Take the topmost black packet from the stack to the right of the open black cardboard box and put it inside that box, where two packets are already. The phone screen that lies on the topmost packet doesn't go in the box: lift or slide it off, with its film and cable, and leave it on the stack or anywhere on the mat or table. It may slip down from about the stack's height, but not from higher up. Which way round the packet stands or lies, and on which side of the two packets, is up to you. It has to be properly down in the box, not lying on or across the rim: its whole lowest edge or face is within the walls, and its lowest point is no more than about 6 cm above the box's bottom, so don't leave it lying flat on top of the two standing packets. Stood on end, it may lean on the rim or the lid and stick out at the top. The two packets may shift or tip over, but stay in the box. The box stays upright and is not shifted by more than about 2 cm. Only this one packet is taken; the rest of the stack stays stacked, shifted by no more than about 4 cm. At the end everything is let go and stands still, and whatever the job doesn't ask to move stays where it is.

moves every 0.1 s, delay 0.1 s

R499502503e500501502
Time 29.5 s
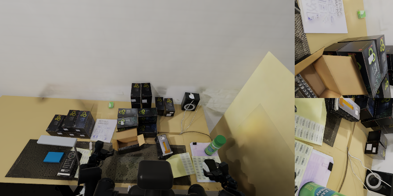C549 R615775324472558576593499535107e585756214 L429776358525558577595501469107e423768244

R495506511501502502500e498505506
R489512522502505505500e496511513
R479518532502506507500e494516519
R470522541501506509500e493519526
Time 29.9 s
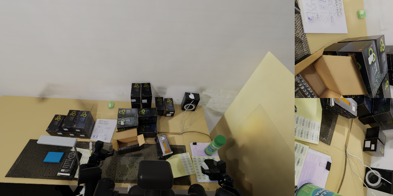C549 R614778328473556578595501532107e585758216 L429776358525558577595501469107e423768244

R461524547501506509500e492521532
R451524552500505509500e489522536
R440524552498504508500e488521540
R433520552498502505500e487519543
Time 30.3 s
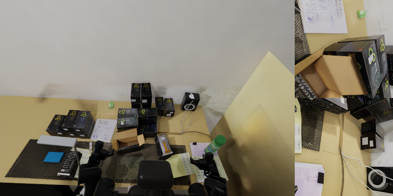C549 R599790349477554581597512520107e582766230 L429776358525558577595501469107e423768244

R427515548497500503500e487517544
R425511541496499500500e487514544
R424505535497497497500e487510543
R428501528497495495500e487507541
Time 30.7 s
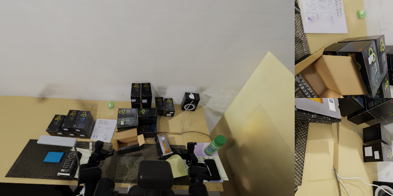C549 R572797368478558578598514516107e577773246 L429776358525558577595501469107e423768244

R435497521498495494500e488505538
R446494517499495492500e489503533
R456494511500495492500e491501527
R468494508501497494500e494500519
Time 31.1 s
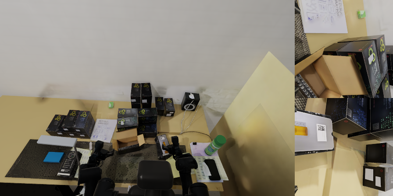C549 R549797376481564575598505521107e574774260 L429776358525558577595501469107e423768244

R481497504500498497500e496500511
R491499502e498500505
R498499501
hold
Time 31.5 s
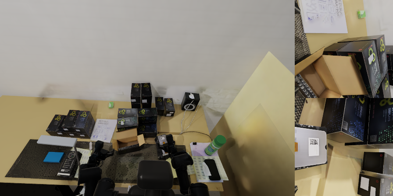C549 R543796378482564574597500524107e572774265 L429776358525558577595501469107e423768244

hold
hold
R498504499500499500483
R497509498501499499483
R498511497500499499481
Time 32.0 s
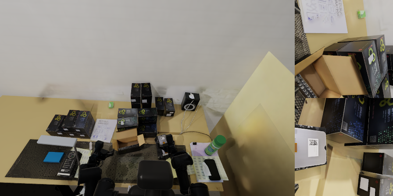C549 R543796378481564575597500524104e572774265 L429776358525558577595501469107e423768244

R500510497499500499490e512498499
R501505499500500500473e511498501
R504502500500500499477
R502501500500500500484
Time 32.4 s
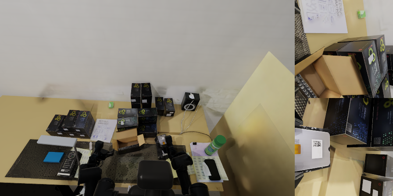C549 R542799377481564575597500525078e575774263 L429776358525558577595501469107e423768244

R502501500500500500489
R502501500500500499489
R502501500500500499489
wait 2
R498495497
R495489494
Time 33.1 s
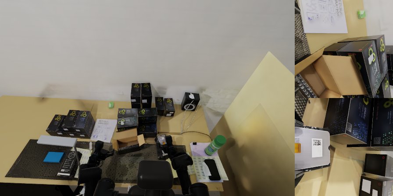C549 R542799377481564575597500525074e576774263 L429776358525558577595501469107e423768244

R479478483500497501490
R466470474500494501490
R459467469501492502490e495501501
R460467469501492502490e494501502
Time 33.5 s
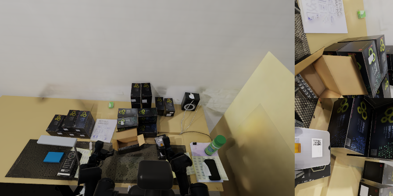C549 R534791369478565573596499529074e573775263 L429776358525558577595501469107e423768244

R480480483501495500490
R491489497502498501490
R498497501
R498497501
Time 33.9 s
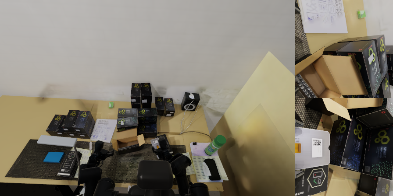C549 R526785363474565572594499534074e571775264 L429776358525558577595501469107e423768244

R498498500
R498498500
R499498500
hold
hold
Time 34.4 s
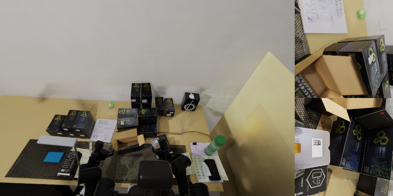C549 R526785363474564572594499535074e572775264 L429776358525558577595501469107e423768244

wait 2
R497502500e501500499
R489509499501499500490e505500496
R479521495501498500490e510499492
R472533488500498499490e514498488
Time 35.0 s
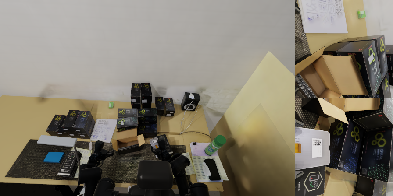C549 R523786364473562574594499535074e573774263 L429776358525558577595501469107e423768244

R469542479e517498486
R471548471e519497485
R476551465497499500490e519496484
R482549463496499500490e517496485
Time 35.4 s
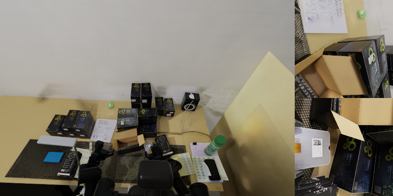C549 R512798359473561574594499535074e578774259 L429776358525558577595501469107e423768244

R490541467496500499490e513496489
R496527477497500498490e508497493
R499513489e504499497
R500504497
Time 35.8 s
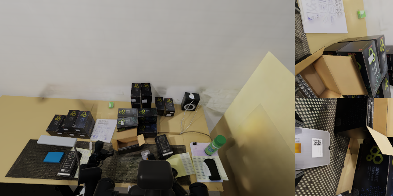C549 R506813347473564572594500535074e583772254 L429776358525558577595501469107e423768244

hold
hold
hold
hold
hold
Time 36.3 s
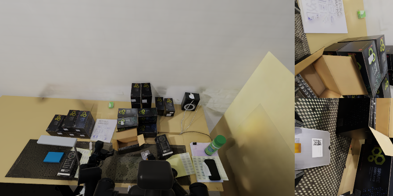C549 R506814347473564572594500535074e583772254 L429776358525558577595501469107e423768244

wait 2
R500503500
R501505500
R501504500500500501514
R500502500500500501514
R501501499500500500511
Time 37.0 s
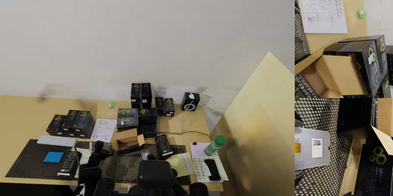C549 R506815347473564572594501535079e583772254 L429776358525558577595501469107e423768244

hold
hold
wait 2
R507485510493500497500
R515472520486500494500
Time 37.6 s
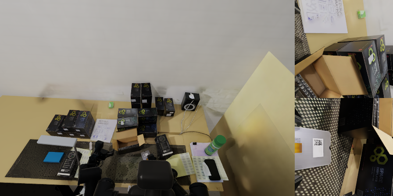C549 R507816346473567569593500535086e582773255 L429776358525558577595501469107e423768244

R517456534487502494500
R517455535486502494500
R514462534486503496500e471490571
R518469536484503494500e529470591
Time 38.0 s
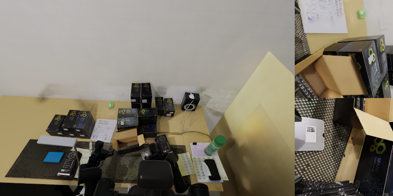C549 R514804353480583552594500535086e570773272 L429776358525558577595501469107e423768244

R522471535481503492500e580434614
R533472537478504488500e583414617
R549475540475506483520e565402607
R555474545476508481520e538402587
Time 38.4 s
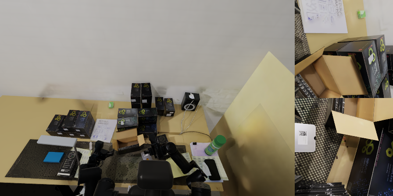C549 R513795359480592532593508536089e583760299 L429776358525558577595501469107e423768244

R541479538488507486514e517435550
R520486525501504493500
R503497504
hold
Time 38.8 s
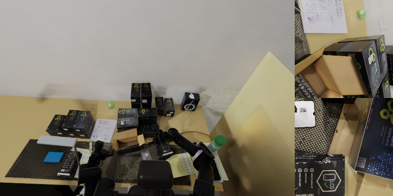C549 R525789369494598518596500529106e592738318 L429776358525558577595501469107e423768244

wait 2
R501502502e500498501
R501507507e498494504
R503514515499499500500e496489508
R507519521498499500500e494484512
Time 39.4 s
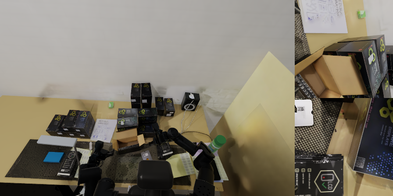C549 R525791370494598518596500529106e592738318 L429776358525558577595501469107e423768244

R513519526e493481513
R519517528498500498500e493479513
R523514527498501498500e492479513
R525510525499501498500e494480511
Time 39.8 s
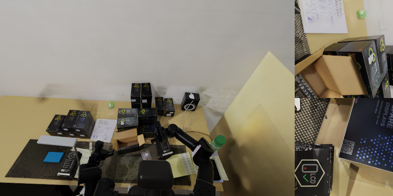C549 R530799379493599515595502530106e590731323 L429776358525558577595501469107e423768244

R523506520499501497500e495484508
R515501513e496490505
R504499506e498496502
hold
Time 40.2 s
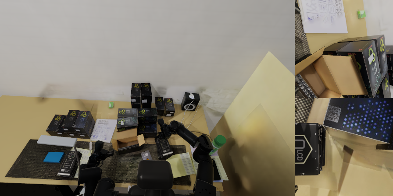C549 R540802387496599513596500528106e588725326 L429776358525558577595501469107e423768244

hold
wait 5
R500503499
R501506498
R500508498
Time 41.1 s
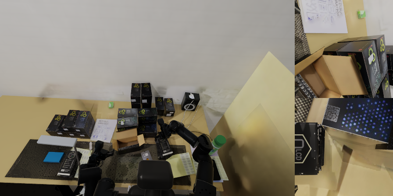C549 R539803387496599513596500529106e588725327 L429776358525558577595501469107e423768244

R500508498
R500505499500501501467
R500502499500501501467
R501501500500500500475
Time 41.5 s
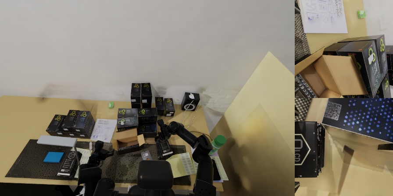C549 R539805386496599513596500529100e588726326 L429776358525558577595501469107e423768244

R500500500500500500489
R500500500500500500489
R500500500500500500489
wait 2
R500496500
R500492500
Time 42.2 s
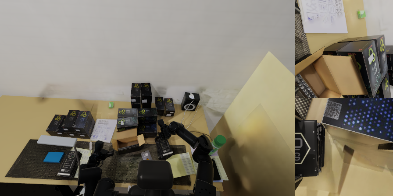C549 R539805386496599513596500528086e588726326 L429776358525558577595501469107e423768244

R500469500
R501449501
R501463505
R501487504
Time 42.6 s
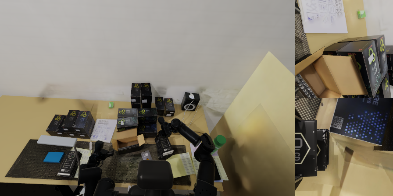C549 R539794385496599512596501528086e590722327 L429776358525558577595501469107e423768244

hold
hold
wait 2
R487492499503500501490
R474484499506500502490
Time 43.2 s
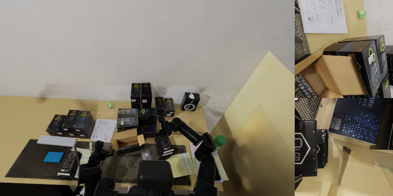C549 R539790386496599514596500528086e591721327 L429776358525558577595501469107e423768244

R458476497511499504490
R451472496514499505490
R447471494516497507490
R447471495518497507490
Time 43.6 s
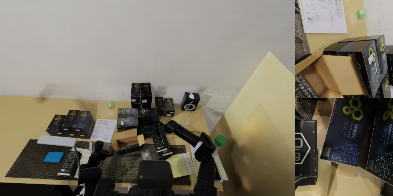C549 R523781387492595531596499528086e591723326 L429776358525558577595501469107e423768244

R447470494518497508490
R446470493518497508490e488504503
R449472494518498507490e486502504
R452473494518497507490
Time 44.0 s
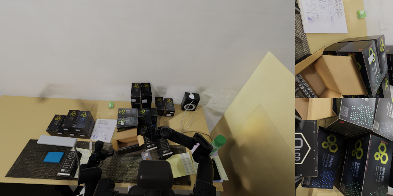C549 R502768387483581555595500530086e587726326 L429776358525558577595501469107e423768244

R455475494518497507490
R458478493517498507490
R461481493517498507490
R464482493517497508490
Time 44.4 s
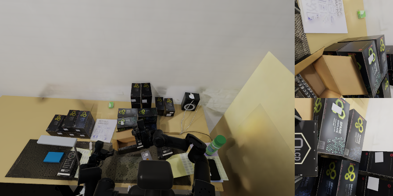C549 R485757387475561575595500531086e581729327 L429776358525558577595501469107e423768244

R468485493517497508490
R471487494517498507490e487507499
R474490494516498507490e488508498
R477490495517497507490
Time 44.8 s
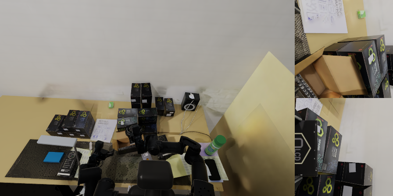C549 R475751387469539587594501533086e576732326 L429776358525558577595501469107e423768244

R483493496515498506490
R486497496513499506490
R491499498508499503490
R496504498
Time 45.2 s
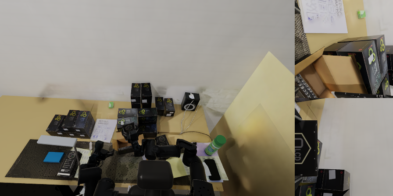C549 R467746386464513593593501536086e572737325 L429776358525558577595501469107e423768244

hold
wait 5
R500510503499501501490e498507496
R500534507e495522487
R501564507499502502490e492538474
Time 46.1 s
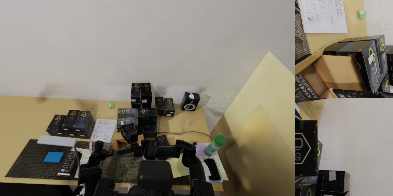C549 R466748387464511593593500536086e571740323 L429776358525558577595501469107e423768244

R502584499498501500490e490545465
R501587488497499498490e490541464
R501563486497500498490e493528473
R501530490e496513487
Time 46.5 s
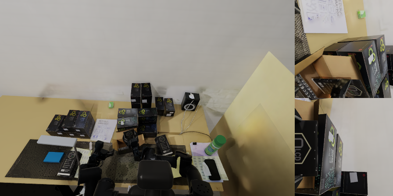C549 R466776386464511593593500536086e567753313 L429776358525558577595501469107e423768244

R499507496
hold
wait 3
R500502501499500500490
R500505502498499500490
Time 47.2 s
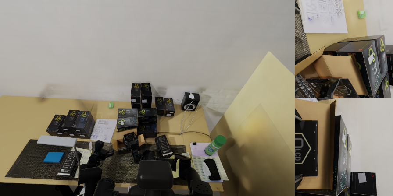C549 R466781385464512593593500536086e566756310 L429776358525558577595501469107e423768244

R500504501498500500521
R501502501499500500521
R501501500500500500517
R501501501500500500506
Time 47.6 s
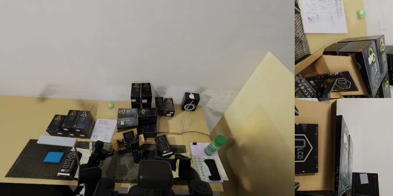C549 R466782385464514592593501537101e566756310 L429776358525558577595501469107e423768244

R501501501
hold
hold
R508492490
R514483480
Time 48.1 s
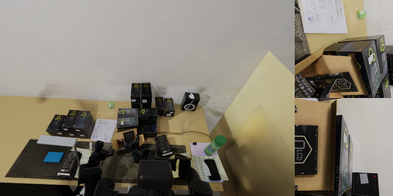C549 R467781385464514592593501536106e568756310 L429776358525558577595501469107e423768244

R519473470
R523468464
R514480477
R504493493
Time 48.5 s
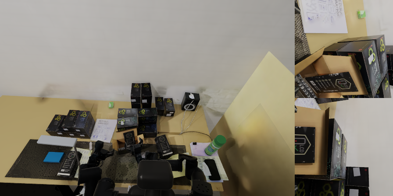C549 R474771373464514592593501536106e577754310 L429776358525558577595501469107e423768244

hold
hold
hold
hold
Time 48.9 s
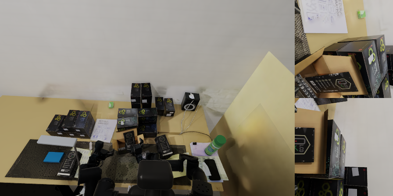C549 R474771372464514592593501537106e579754310 L429776358525558577595501469107e423768244

hold
hold
hold
hold
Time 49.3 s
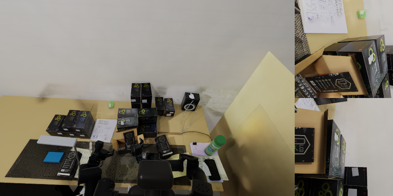C549 R474770372464514592593501537106e579754310 L429776358525558577595501469107e423768244

hold
hold
hold
hold
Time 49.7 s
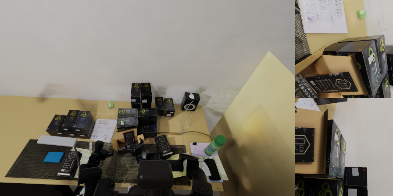C549 R474770372464514592593501537106e579754310 L429776358525558577595501469107e423768244

hold
hold
hold
hold
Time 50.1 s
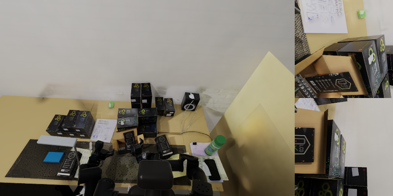C549 R474770372464514592593501537106e579754310 L429776358525558577595501469107e423768244

done
